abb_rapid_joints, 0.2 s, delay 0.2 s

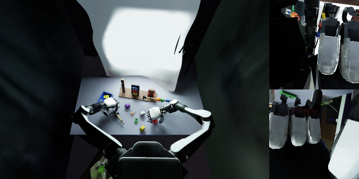R joints -39 -68 76 -90 61 -1, 291 -102 32, -70 -5 -71, 7 -100 0, 57, tips 41 118 75, 45 34 81, 22 79 11, 36 77 -2, 48 77 -19. L joints 69 -60 86 31 -64 19, 362 249 25, -40 -49 -77, 75 -66 3, 25, tips 21 -98 80, 21 -47 81, 16 -73 18, 32 -72 8, 49 -71 -4. Camera -127 50 1248, 51 3 -86, 6 -100 0
T_ROB_R: MoveAbsJ [-39.1,-68.1,75.9,-90.2,61.4,-0.6], vmax, fine, tool0;
T_ROB_R: g_MoveTo 57.3;
T_ROB_R: Set_thumb [41.3,117.7,74.7];
T_ROB_R: Set_index [45.2,34.5,81.5];
T_ROB_R: Set_middle [22.5,78.7,10.9];
T_ROB_R: Set_ring [35.7,77.5,-2.4];
T_ROB_R: Set_little [47.5,76.5,-19.0];
T_ROB_L: MoveAbsJ [69.3,-60.3,85.8,31.4,-64.1,19.2], vmax, fine, tool0;
T_ROB_L: g_MoveTo 24.6;
T_ROB_L: Set_thumb [20.8,-97.7,80.0];
T_ROB_L: Set_index [20.7,-46.5,81.4];
T_ROB_L: Set_middle [15.6,-73.1,17.9];
T_ROB_L: Set_ring [32.0,-72.2,7.6];
T_ROB_L: Set_little [48.7,-71.3,-3.5];

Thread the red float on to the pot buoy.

T_ROB_R: MoveAbsJ [-39.8,-71.7,81.0,-89.6,62.7,-1.4], vmax, fine, tool0;
T_ROB_R: g_MoveTo 64.1;
T_ROB_R: Set_thumb [41.4,116.9,74.7];
T_ROB_R: Set_index [45.2,35.0,81.4];
T_ROB_L: g_MoveTo 10.1;
T_ROB_L: Set_thumb [20.7,-97.6,80.0];
